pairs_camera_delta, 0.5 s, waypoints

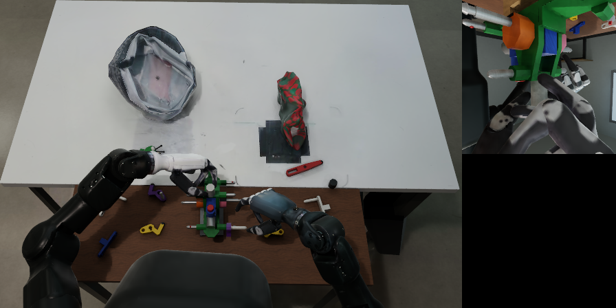R 32 163 1030, -82 51 25, -47 -86 20, 49, tips -75 82 153, -81 146 162, -83 101 130, -110 121 131, -96 103 84. L -51 87 1017, 69 72 -8, 70 -63 34, 20, tips 65 99 154, 69 142 159, 74 111 130, 101 133 132, 88 112 84. Camera 1102, 1 -49 -87

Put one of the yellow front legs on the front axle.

R: position x=+35 y=-3 z=+19 rotation rx=+11.0 ry=+11.9 rz=-15.8 grip=+11 thumb thumb_x=+0 thumb_y=-2 thumb_z=+0 index index_x=+0 index_y=+1 index_z=+0 ring ring_x=+0 ring_y=+0 ring_z=+0 | L: position x=-1 y=+2 z=+2 rotation rx=-0.4 ry=-0.7 rz=+0.3 grip=-20 thumb thumb_x=+0 thumb_y=+0 thumb_z=+0 index index_x=+0 index_y=+0 index_z=+0 middle middle_x=+0 middle_y=+0 middle_z=+0
